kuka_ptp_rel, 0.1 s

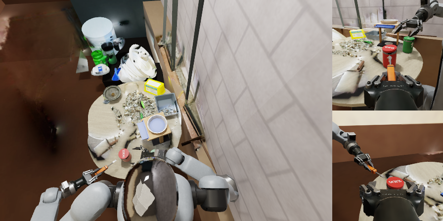R joints -62 59 -25 121 12 -28 -26, 232 179 159, 12 91 -39, 99 -14 -2, 86. L joints -36 48 113 -97 -39 -32 60, 159 366 97, 55 -72 -42, -79 -61 0, 22. Camera -13 -34 1281, 45 -1 -89, -2 -100 1

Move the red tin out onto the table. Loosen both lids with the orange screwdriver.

R: PTP_REL {A1 -3.16, A2 0.53, A3 5.55, A4 0.09, A5 -2.31, A6 2.19, A7 -5.58}
R: GRIP(87.5)
L: GRIP(0.0)
